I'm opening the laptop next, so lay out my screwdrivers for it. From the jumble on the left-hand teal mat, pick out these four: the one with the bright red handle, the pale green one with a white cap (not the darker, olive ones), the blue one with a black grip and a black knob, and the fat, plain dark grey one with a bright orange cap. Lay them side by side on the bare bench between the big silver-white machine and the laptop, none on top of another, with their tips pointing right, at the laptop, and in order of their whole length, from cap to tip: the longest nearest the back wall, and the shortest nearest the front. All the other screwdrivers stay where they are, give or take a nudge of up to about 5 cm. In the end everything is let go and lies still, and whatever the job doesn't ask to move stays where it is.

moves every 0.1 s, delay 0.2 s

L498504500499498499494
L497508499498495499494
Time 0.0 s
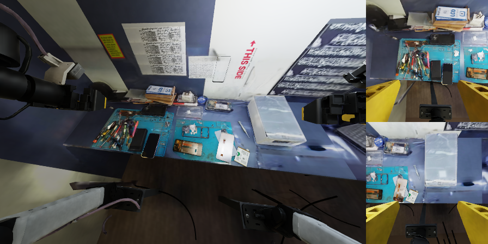C557 R593564294505589546599500488094 L416562314504587549599502490094

L494517499496490498481
L490523498494485497483
L487527498494481496475
L485528498494479496482
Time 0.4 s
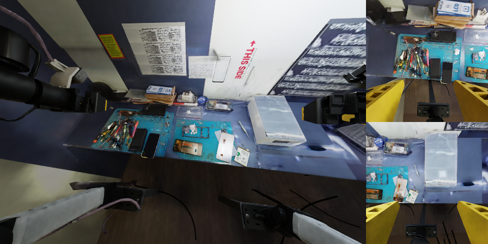C557 R593564294505589546599500488094 L415568313503590543600499496073

L483528498494477496475
L483528498494477497482
L483529498494477497475
L483531499493476496483
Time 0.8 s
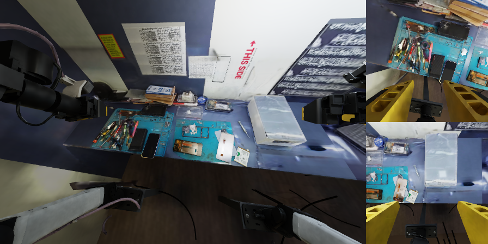C557 R593564294505589546599500488094 L411579312499594534598495517040

L482532499492476496485
L483532499492476496492
L483532499492477497500
L483532499492477497500
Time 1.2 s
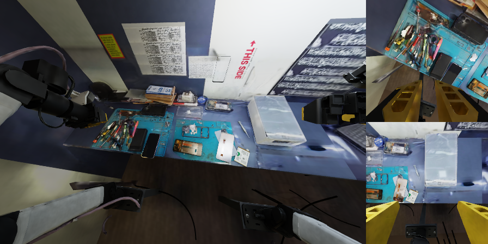C557 R593564294505589546599500488094 L407590311496597523592494539017

L483532498492477497500
L483533498492476497500
L484533498493476497500
L484533498492477497500
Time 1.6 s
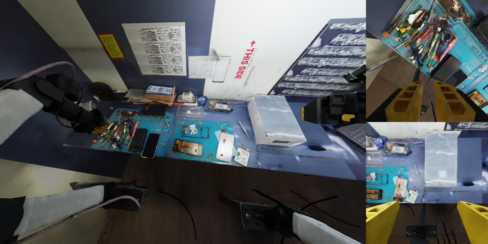C557 R593564294505589546599500488094 L403601310496599512580496559017

L485530498493479497500
L487527499494482498500
L490522499496485499500
L492518500498490500500
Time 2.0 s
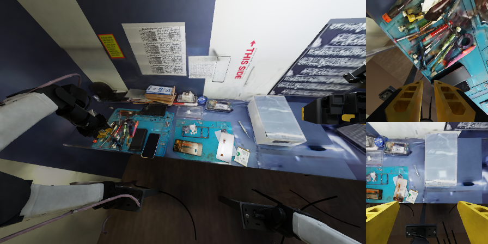C557 R593564294505589546599500488094 L399612309498600502566500575017

L494515500499493500500
L495513500499495500500
L495511500499496500500
L495511500499497500500
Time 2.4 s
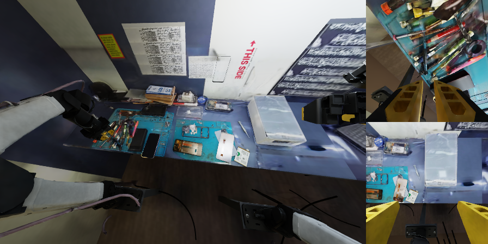C557 R593564294505589546599500488094 L398617309499600499560501580017

L496508501
L497508501
L497508501
L497508501
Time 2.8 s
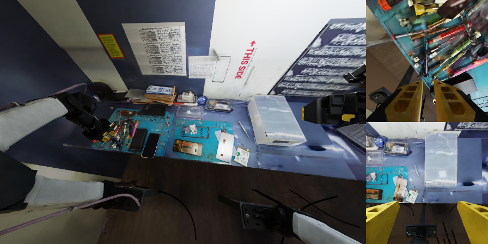C557 R593564294505589546599500488094 L397619309499600498559502581017

L497506501
L497504501
L497502501
L497502501
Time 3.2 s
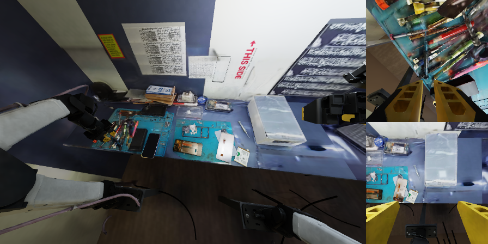C557 R593564294505589546599500488094 L397621309500600498559502581017

L497502501
L497502501
L497502500
L498501500
hold
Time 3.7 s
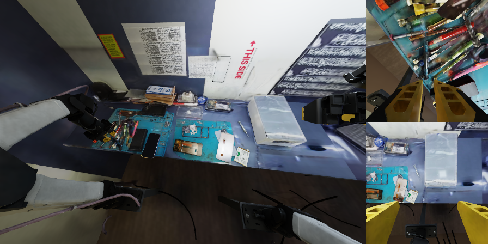C557 R593564294505589546599500488094 L397621309499600498558502581017

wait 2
L499503500
L499506500
L499513499499501499500
L499519498
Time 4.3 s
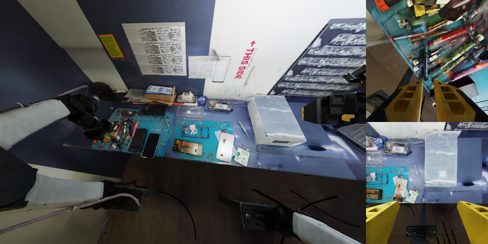C557 R593564294505589546599500488094 L397622309499600499558501582017

L499522497498502498500
L500521497497502497500
L500514498498503497500
L501511499499503498500
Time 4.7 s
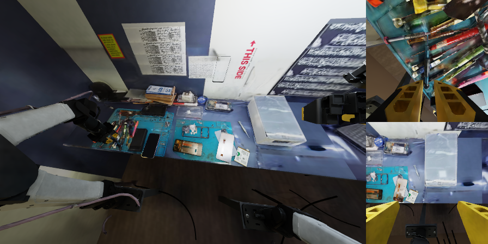C557 R593564294505589546599500488094 L395629308500600497557503582017

L502510500500503498500
L503508500500503498500
L504507499500503498500
L503507500501503498500
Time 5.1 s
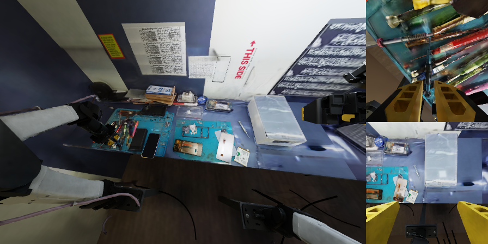C557 R593564294505589546599500488094 L395633308500600496557503582017

L503505501501503498500
L503506500500502498500
L503507501500502498500
L503506501500502498500
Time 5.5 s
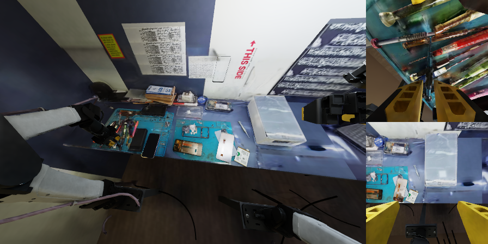C557 R593564294505589546599500488094 L395635308500600496557503582017

L503504501500502498500
L503502501501502498500
L503502501501502498500
L503502501501502498500
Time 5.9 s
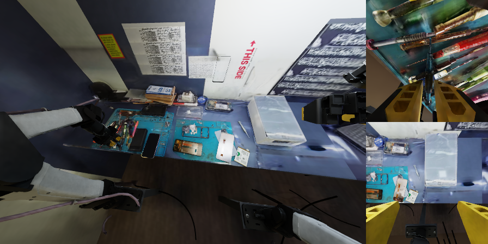C557 R593564294505589546599500488094 L395636308500600496557503582017

L503502501500502498500
L503502501500502498500
L503502501
L502502501
L502502501
L502502501
L502502501
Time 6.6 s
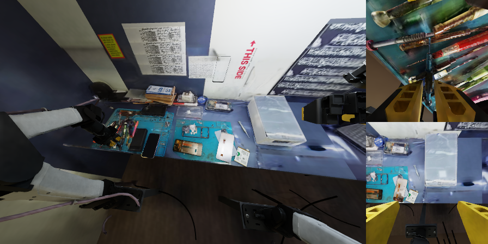C557 R593564294505589546599500488094 L395636308501600496558503581017

L502502501
L502502501
L502502501
L502502501
L502502501
L502501501500500499483
L502501501500500499483
L502501499500500499494
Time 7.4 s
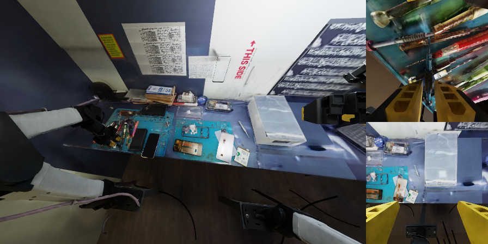C557 R593564294505589546599500488094 L395636309501600496559503581007

L502501499500500499494
L502501499499500499494
L502501499
R498501501500500501500 L502500500
R497502502501501502500 L502498500
R493504504502502506495 L501493501
R489506505502503509495 L501488502
R483507507504503513492 L500476504
R478506509505504515495 L499464504
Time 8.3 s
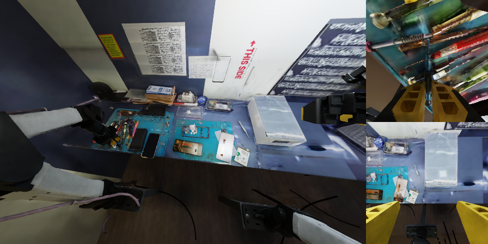C557 R592565294504589546599503486089 L395636308501600495559503581007

R474506509505504517493 L500452509504500502494
R473505508505504518495 L502444510506500504494
R479502505504503515500 L501452511508500505494
R478502505504503515494 L509455513509500505494
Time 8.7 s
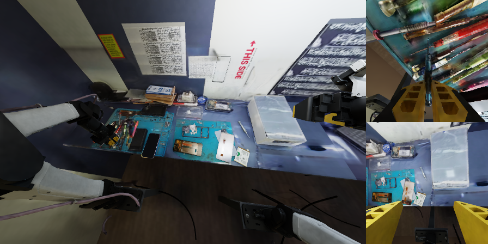C557 R588568298495587549597516482080 L397628306506599489559506581007

R476502507505503516494 L519457511507500504494
R473504508504503519492 L529458511507501501494
R473505507504503520495 L533460513508501498494
R472504508504502520493 L537466512508503494494
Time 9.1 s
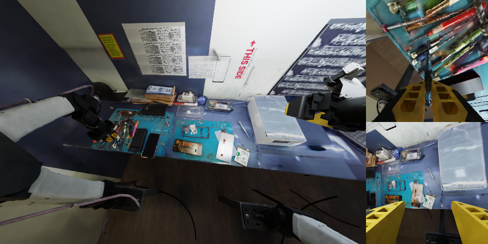C557 R583571300485584552593529479072 L403620308505599490562504578007

R471504507503502521495 L539470511508505491494
R471503506503502521492 L542472511508506489494
R471504506502502521494 L543471511508507488494
R471503505501501521492 L545471510508507488494
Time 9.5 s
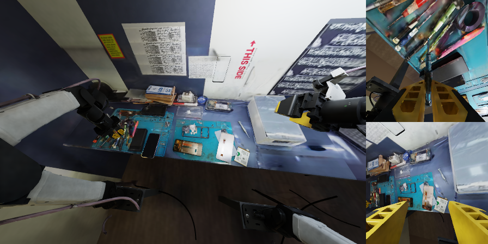C557 R576574304473579556586546478062 L415616310514599491567497574007

R471502505501501522495 L545472510508508487494
R471503505501500522494 L546473509507508487494
R471503505500500522500 L546474509506508486494
R471502504500499522500 L546475508505508486494
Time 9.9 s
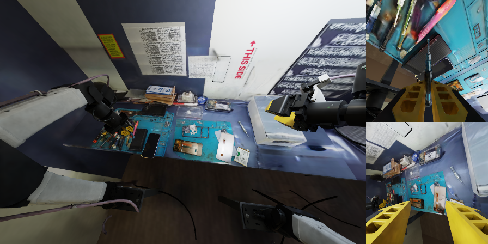C557 R570577308461571558576561477053 L430612312527596493573485566007

R471502504499499521500 L546477507504508485494
R471503503498499521500 L547478506504508485494
R471504504498499522500 L547477507504509485494
R472505504497499522500 L548476507504509485494
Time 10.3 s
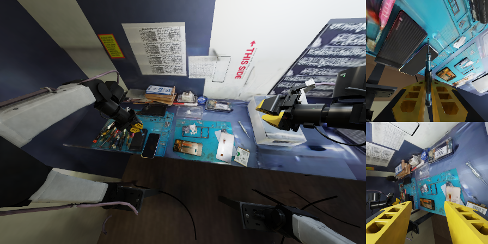C557 R563579311449562559564574477052 L444609313540591490576473559007

R473506502495498522500 L548476509505509485494
R473507502494497521500 L548476509506509485494
R473509503493497521500 L548476509505509484494
R473511503493496521500 L547475508505509484494
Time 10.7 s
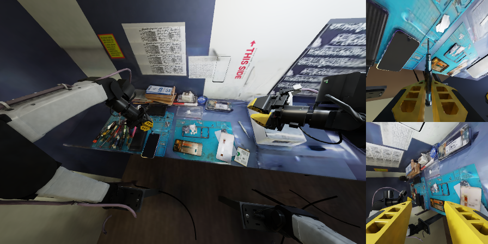C557 R556581315439551560549584478052 L458607315551585486577461550007

R473511503492496521500 L547475507505509484494
R473511502491496521500 L548475507505510484494
R473511502490495521500 L549474506505510483494
R473512502489495521500 L548474506505510483494
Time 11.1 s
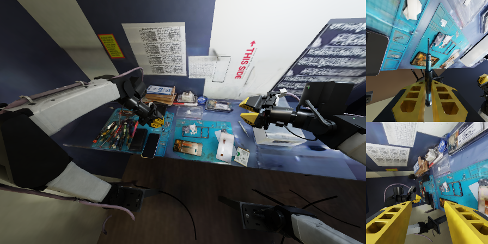C557 R550584318430540559534592479052 L472604316562577482575450542007

R474513501489494521500 L548473505504510483494
R474513500488494520500 L548473505504511483494
R474514500487494519500 L548473505505511483494
R475513500487494517500 L548473504505511483494
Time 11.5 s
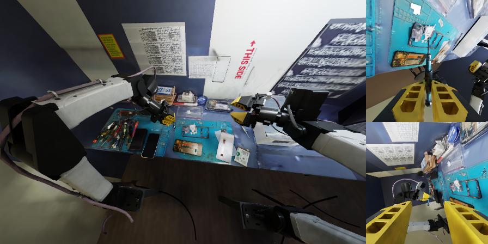C557 R543586322421527556517596478052 L487602318570567476571438534007

R476513501487494515500 L548472503505511483494
R477512501489495512500 L546471503504511483494
R479511501491496508500 L542472502504510484494
R484509499492497506500 L533474501504508486494
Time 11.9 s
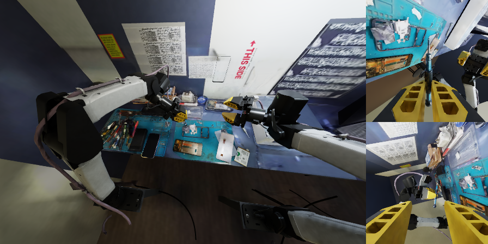C557 R535588325416518551504596474052 L501600320576557469564428526007

R488507500494498503500 L528475500504507488494
R491505501496499502500 L525475500504506489494
R492504502 L523476500504506490494
R493503503 L520478499504505491494
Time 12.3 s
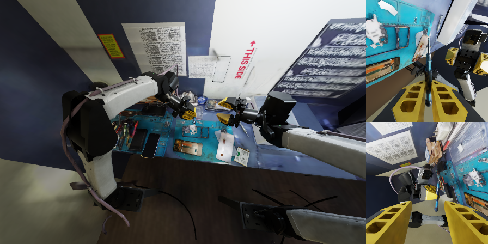C557 R531590325414517548501595468052 L510598321579549464558422521007

R494501503 L517479498504505492494
R496501503 L514479498504504493494
R496500503 L514479499504504493494
R496500504 L514479498503504493494
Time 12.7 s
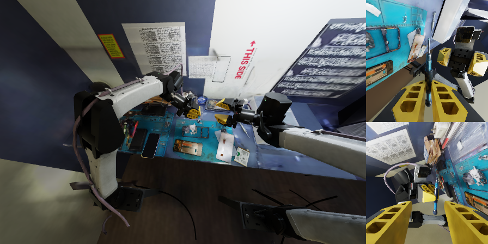C557 R530591325414517547500594466052 L514597322580545462555419519007

R495500504 L514480498503504493494
R495499504 L512480497503503494494
R496498504 L509481497503503495494
R497497504 L508480497504502496494
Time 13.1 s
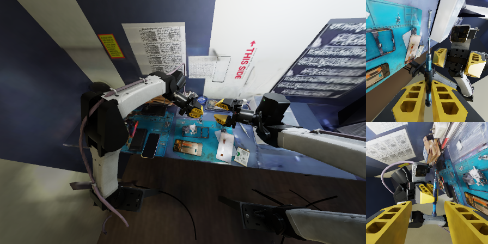C557 R529592326414518547500594466052 L517597322581543460553417518007

R498497504 L506481497503502496494
R498497503 L506482496503502497494
R498496503 L506482497503502497494
R498497503 L505482497503502497494
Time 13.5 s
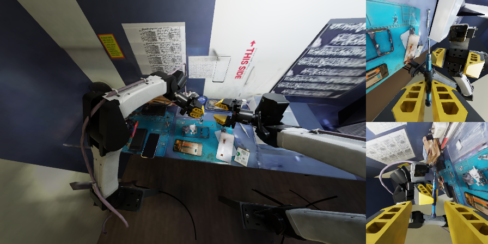C557 R529592326414518547500594466052 L517596322581542460552416517007

R498497503 L504486496502501497494
R499497502 L502491497
R500497501 L500493498
R500498501 L499494498
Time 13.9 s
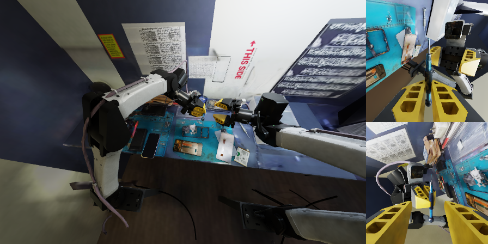C557 R528592326414517547500594466052 L519594322582541459550415515007

L499494499
L499494499
L499495498
L499495499
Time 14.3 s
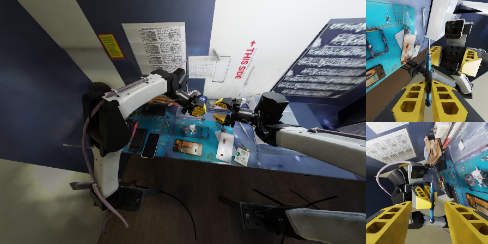C557 R528592327414517548500594467052 L519593322582541459550415515007

L499495499
L499497499
hold
hold
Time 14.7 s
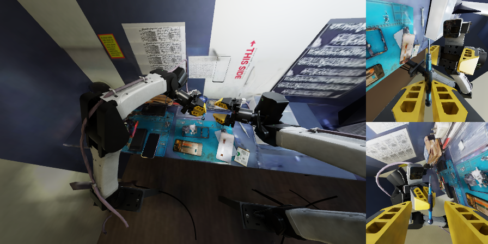C557 R528592327414517548500594467052 L519592322582541460549414515007

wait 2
R498501501
R496501502
R491503504
R487505506501500499500
R490506505
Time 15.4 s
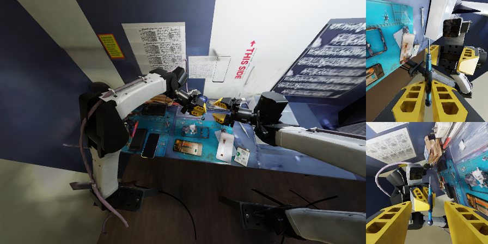C557 R527591327413517547500595468052 L519592321582541460549414515007

R491505506
R492504506
R491503506
R495504504
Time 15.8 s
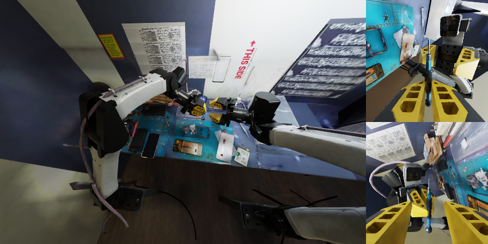C557 R523593329413517547501595468052 L519592321582541460549414515007

R495503504
R495503505
R493503505
R495503504
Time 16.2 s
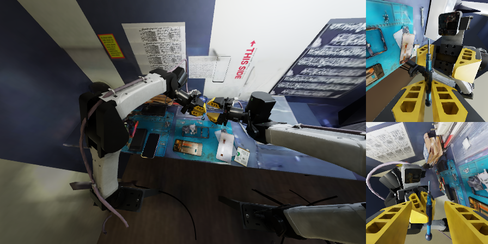C557 R521593330413517547501595468052 L519592321582541460549414515007

R496503503
R497502503
R498502502
R499502501
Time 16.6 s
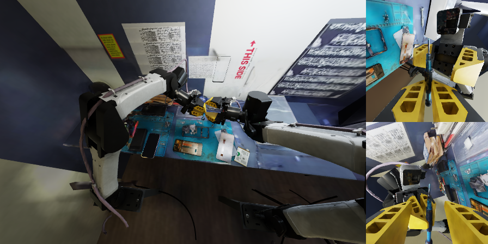C557 R519594331413517547501595468052 L519592321582541460549414515007

hold
hold
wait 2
R500501500500500500460
R499501501500500500460
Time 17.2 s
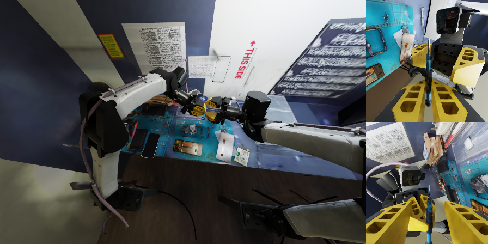C557 R519594331414517547501595468052 L519592321582541460549414515007

R499501500500500500470
R499501500500500500487
R500499500500500500494
R500499500500500500494
